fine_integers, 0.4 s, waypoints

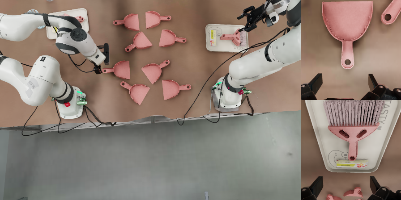R 374 -610 145, 6 55 -83, -100 9 -1, 89. L 169 306 102, 0 -1 -100, -100 0 0, 88. Camera -315 8 1161, 22 -1 -98, -7 -100 -1
37390,-60983,14496,-17955,19521,5307,8850,16907,30637,10180,22165,-22168,67,8838

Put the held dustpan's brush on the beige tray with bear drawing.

36438,-60902,15134,-17931,19743,5403,8836,16915,30670,10141,22299,-22120,-10,8875
